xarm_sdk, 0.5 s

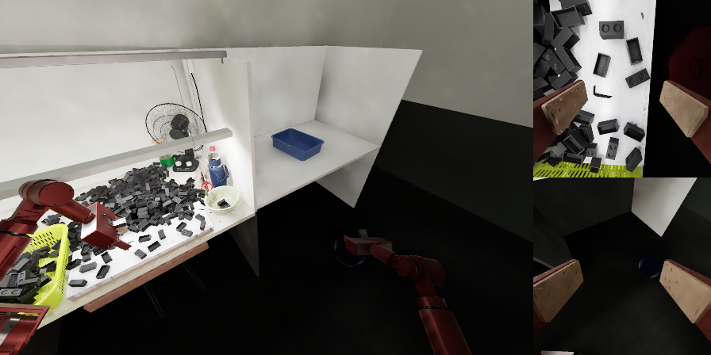R 592 -396 -26, 76 2 -65, 3 -100 0, 74. L 512 512 95, 16 -22 -96, -81 -58 0, 74. Base. Head 0 38. Camera 124 -1 677, 79 -1 -61, 0 -100 0
right.set_servo_cartesian([592.0, -396.0, -25.7, 179.9, -49.2, 1.6])
right.set_gripper_position(850)
left.set_servo_cartesian([511.8, 511.9, 95.1, -180.0, -15.8, -54.4])
left.set_gripper_position(850)
base.move(0.0, 0.0, 0.0)
head.move(0.0, 37.6)

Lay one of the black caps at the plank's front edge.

right.set_servo_cartesian([591.8, -396.2, -25.7, 179.9, -49.2, 1.5])
left.set_servo_cartesian([512.1, 511.7, 95.1, -179.9, -15.9, -54.4])
base.move(15.4, -8.9, -1.9)
